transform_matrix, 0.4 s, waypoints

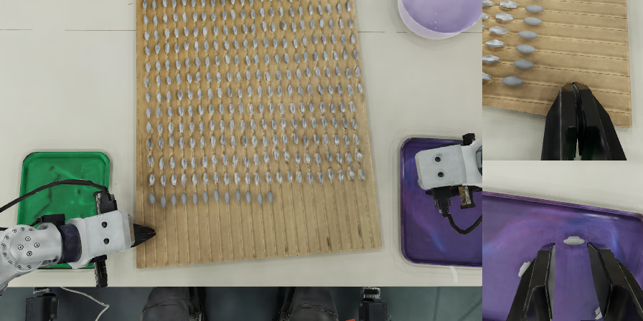R 278 -272 29, -5 33 -94, 99 11 -2, 26. L 196 137 16, 16 -75 -64, -98 -19 -2, 0. Camera 146 12 721, 22 -1 -98, 2 -100 1
right matrix: -0.098 0.994 -0.053 0.278 0.936 0.110 0.334 -0.272 0.338 -0.017 -0.941 0.029; gripper: 0.026
left matrix: 0.110 -0.981 0.161 0.196 -0.628 -0.194 -0.753 0.137 0.770 -0.018 -0.638 0.016; gripper: 0.000

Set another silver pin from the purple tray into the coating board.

right matrix: -0.096 0.995 -0.038 0.280 0.933 0.104 0.344 -0.271 0.346 -0.003 -0.938 0.028
left matrix: 0.130 -0.981 0.143 0.191 -0.648 -0.193 -0.737 0.141 0.750 0.003 -0.661 0.008
